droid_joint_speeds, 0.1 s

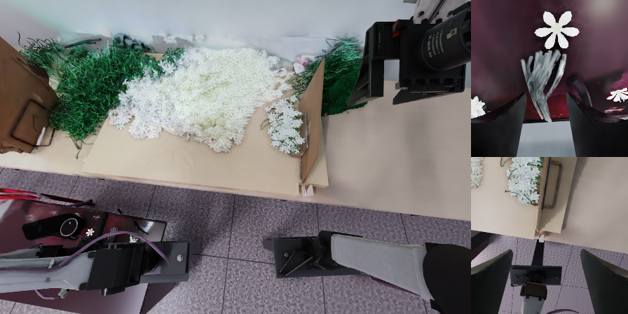R joints -10 86 111 -87 -6 -11, 279 -271 319, 48 1 -88, 3 -100 0, 87. L joints 90 159 67 1 0 -70, 35 539 -265, 0 0 -100, 35 94 0, 51. Camera 52 2 564, 41 -3 -91, -3 -100 2

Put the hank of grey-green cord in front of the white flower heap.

[0.00, 0.00, 0.00, 0.00, 0.00, 0.00, 0.00, -0.01, -0.01, -0.01, 0.00, 0.00, 0.00, 0.42]
